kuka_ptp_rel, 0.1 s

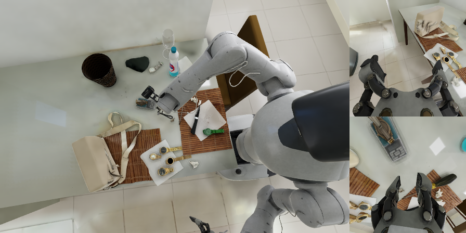R joints 45 -78 -75 -86 117 45 1, 505 -309 102, 20 -33 -92, -70 -70 10, 40. L joints 83 -84 -122 -128 51 -32 -63, 456 339 248, 93 -26 -27, -27 -96 -1, 121. Camera 459 14 1021, -2 -24 -97, -99 13 -1

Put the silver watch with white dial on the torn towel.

R: PTP_REL {A1 -0.48, A2 1.54, A3 -2.02, A4 2.14, A5 -1.49, A6 0.45, A7 1.57}
R: GRIP(36.1)
